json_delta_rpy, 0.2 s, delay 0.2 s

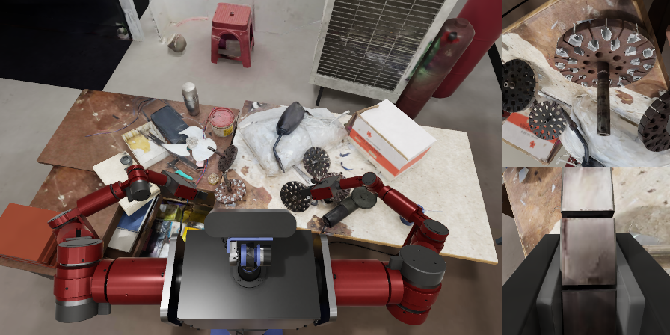R 439 -241 107, 13 77 -63, 67 -53 -52, 14. L 403 204 173, 13 -64 -75, 67 62 -42, 77. Camera -141 4 1255, 52 -1 -85, 0 -100 1

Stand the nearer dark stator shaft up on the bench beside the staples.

{"right": {"position": {"x": -4.2, "y": 0.9, "z": 9.1}, "grip": 0.00}, "left": {"grip": 1.00}}
